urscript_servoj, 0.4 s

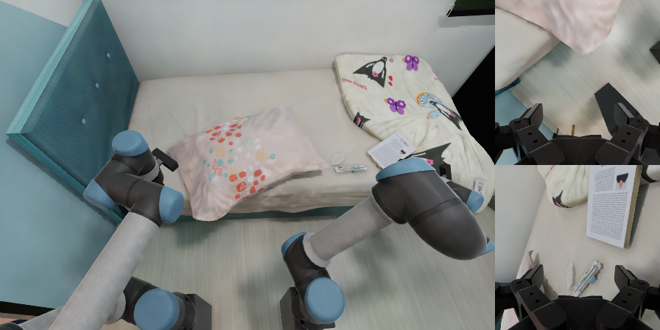R joints -254 -56 101 -124 -28 -30, 500 -724 117, 82 33 -47, -30 -46 -84, 85. L joints -204 -116 117 -90 -90 17, 334 252 302, -1 1 -100, -65 -76 0, 85. Camera -80 -32 1088, 55 -1 -83, -6 -100 -2
servoj([-4.4348, -0.9747, 1.7560, -2.1629, -0.4965, -0.5310]) # right
rq_move(0) # right
servoj([-3.5541, -2.0208, 2.0377, -1.5736, -1.5638, 0.3000]) # left
rq_move(0) # left

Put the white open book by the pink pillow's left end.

servoj([-4.4495, -0.7246, 1.5306, -2.1065, -0.3426, -0.5870]) # right
